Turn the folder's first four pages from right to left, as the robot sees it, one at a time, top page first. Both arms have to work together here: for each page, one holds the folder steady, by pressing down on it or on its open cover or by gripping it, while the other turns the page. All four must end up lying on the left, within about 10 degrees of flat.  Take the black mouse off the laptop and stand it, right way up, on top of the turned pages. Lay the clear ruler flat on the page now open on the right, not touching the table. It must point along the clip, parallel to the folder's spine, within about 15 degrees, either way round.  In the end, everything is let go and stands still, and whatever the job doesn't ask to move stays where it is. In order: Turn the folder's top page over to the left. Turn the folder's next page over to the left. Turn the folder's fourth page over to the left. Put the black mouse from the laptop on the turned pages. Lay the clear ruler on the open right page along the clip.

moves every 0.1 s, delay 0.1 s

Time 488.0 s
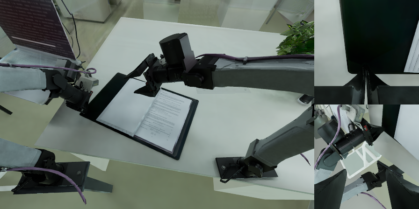C555 R481590336422551536544586475063 L419637334512596525592499462000

R541512513492510495500 L494448518510495499509
R541515512491509495500 L489444519511491499506
R530512508493506496500 L489457516509491500500
R530512507493506497500 L487459514508490500507
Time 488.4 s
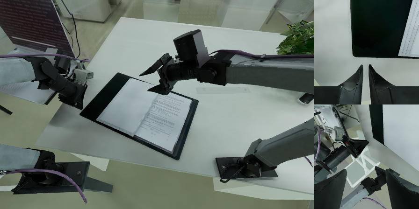C555 R493592341429558540546581463063 L417625335511596527594499466008

R533514507492507496500 L485457511506488500507
R539516508490508495500 L482449513508486501500
R530512506493506497500 L487456514509489501500
R529512505493506498505 L484458512509489501508
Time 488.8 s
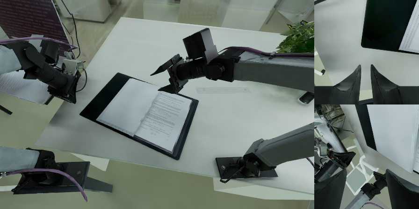C555 R503595345436565541546575453063 L413615336508595530597500476015

R532514505491506497505 L480457509507487501508
R538516507490507495500 L475452510508485501505
R529512505493505497500 L481459511509489501500
R528509505494505498500 L476464510508488502510
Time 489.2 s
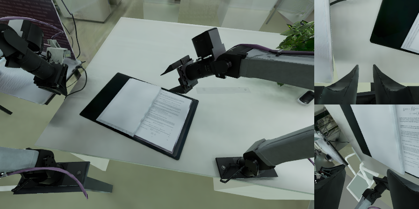C555 R513599348444572541546568443066 L408604338503594533599501488022

R531511505493505497500 L470466508507487502510
R537513507491507496500 L463464510508485502506
R527510505494504497500 L472472509506489501500
R526508506495504497500 L470481509505489501508
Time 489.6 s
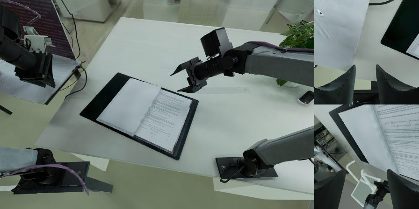C555 R524603351451578539543561433066 L398595339497592539600503502032

R529509507494504497500 L465486509504489501508
R535511510492506496500 L457486509504487501505
R525507510495504497500 L468487509504491501500
R523507512495504497505 L467488509504492502509
